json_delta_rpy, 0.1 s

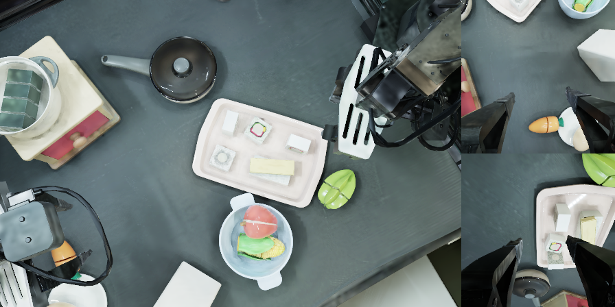R -43 -209 115, 10 9 -99, -70 71 -1, 48. L -21 193 179, -4 -53 -84, -100 8 0, 59. Camera -113 7 723, 15 -8 -98, -48 -88 0

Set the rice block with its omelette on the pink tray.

{"right": {"position": {"x": 0.7, "y": -2.7, "z": 0.6}, "grip": 0.82}}
